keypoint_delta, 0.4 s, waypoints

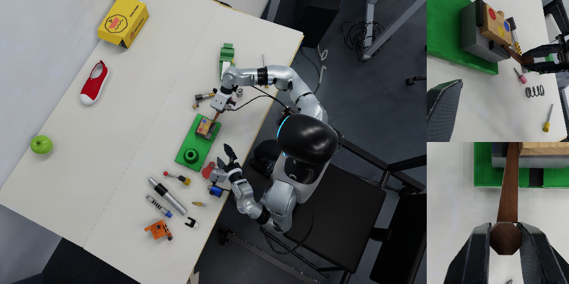R 28 1102 404, -20 87 -45, -91 0 42, 18. L 34 1049 215, -41 31 86, 27 -86 44, 80. Camera 1159, 0 97 24, 100 0 0

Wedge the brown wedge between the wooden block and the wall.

R494503489483500508515500494 L500500500
